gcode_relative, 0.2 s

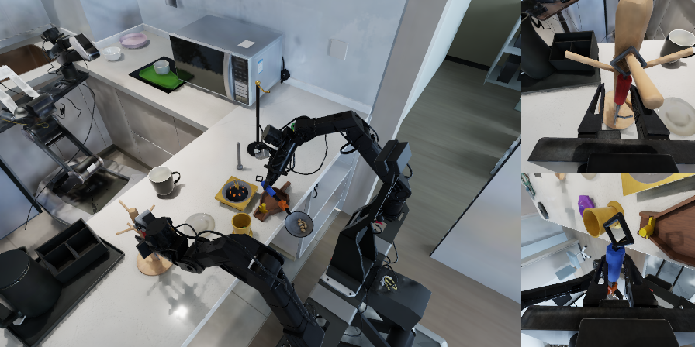R 370 8 148, 3 70 -71, -11 -71 -70, 20. L 527 409 197, 92 0 -39, -3 -100 -6, 35. Camera -49 611 996, 41 -55 -73, -80 -60 1

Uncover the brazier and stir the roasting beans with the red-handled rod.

T1 G91 G1 X0.0 Y0.0 Z0.0 A0.0 B0.0 C0.0 S0.0
T2 G91 G1 X0.6 Y0.0 Z-0.1 A0.0 B0.0 C0.0 S31.7
